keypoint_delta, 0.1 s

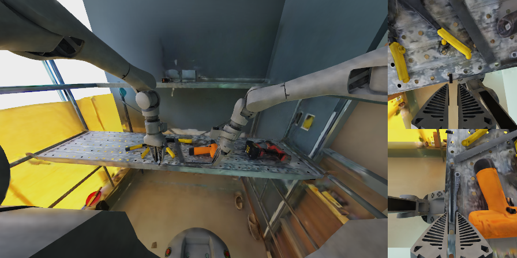R 119 436 481, -32 95 2, 9 0 100, 18. L -195 418 478, 0 100 -1, 95 0 -31, 22. Base. Camera 460, 0 42 91, 100 0 0

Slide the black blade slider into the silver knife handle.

R500500500502500517499500482 L496504500504500500495500501 B500500500
